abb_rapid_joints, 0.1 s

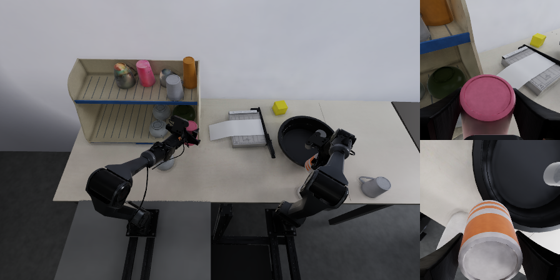R joints -35 85 -60 0 66 -79, 218 -470 172, 4 -6 -100, 66 -75 7, 69. L joints -26 84 -40 -1 -14 4, 372 100 210, 79 -42 -45, -49 -87 -5, 62. Camera -181 33 1017, 52 -2 -86, -1 -100 2
T_ROB_R: MoveAbsJ [-34.8,85.0,-60.2,0.3,66.1,-78.7], vmax, fine, tool0;
T_ROB_R: g_MoveTo 69.2;
T_ROB_L: MoveAbsJ [-26.3,84.3,-39.7,-0.8,-14.0,4.3], vmax, fine, tool0;
T_ROB_L: g_MoveTo 62.2;

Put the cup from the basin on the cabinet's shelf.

T_ROB_R: MoveAbsJ [-27.3,84.1,-58.8,0.3,67.0,-71.1], vmax, fine, tool0;
T_ROB_R: g_MoveTo 28.2;
T_ROB_L: MoveAbsJ [-20.8,80.1,-41.9,-3.1,-5.4,7.7], vmax, fine, tool0;
T_ROB_L: g_MoveTo 20.9;
